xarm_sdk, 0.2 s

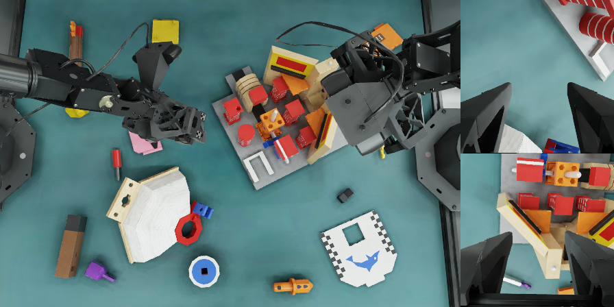R 23 -160 231, -1 33 -94, 84 51 17, 43. L 29 68 66, -8 -54 -84, -20 -81 55, 44. Camera -158 14 784, 21 -3 -98, 0 -100 3
right.set_servo_cartesian([22.7, -160.1, 231.5, 170.0, -16.6, 124.0])
right.set_gripper_position(515)
left.set_servo_cartesian([28.7, 67.9, 65.9, 146.9, -2.7, -12.1])
left.set_gripper_position(525)

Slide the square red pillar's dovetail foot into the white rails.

right.set_servo_cartesian([22.0, -159.7, 221.6, 171.5, -15.3, 123.6])
left.set_servo_cartesian([51.4, 87.7, 79.4, 153.4, 8.5, 1.8])
left.set_gripper_position(529)
